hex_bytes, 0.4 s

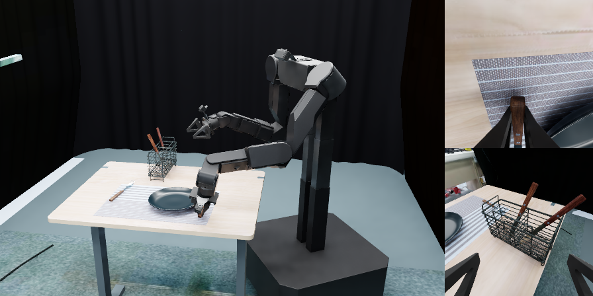R -143 646 1976, -88 32 -35, -37 1 93, 99. L -82 811 1492, -17 97 18, -97 -20 17, 13. Camera 829, 0 34 94, 100 0 0

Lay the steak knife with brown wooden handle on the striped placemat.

800800800800800800020802802823800800800FFF
